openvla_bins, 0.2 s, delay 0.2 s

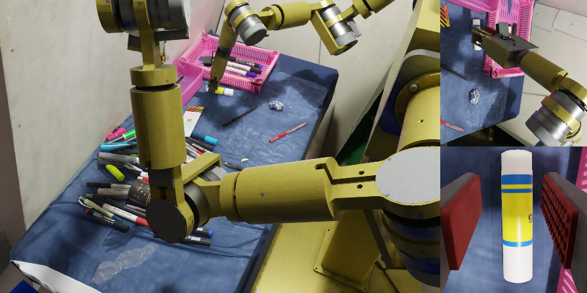R -20 -205 1293, -18 39 90, 26 -86 43, 35. L -111 -233 828, 6 -17 98, 16 -97 -18, 82. Camera 865, 0 -67 -74

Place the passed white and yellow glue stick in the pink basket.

131 128 129 124 129 126 105 128 128 128 128 128 128 255
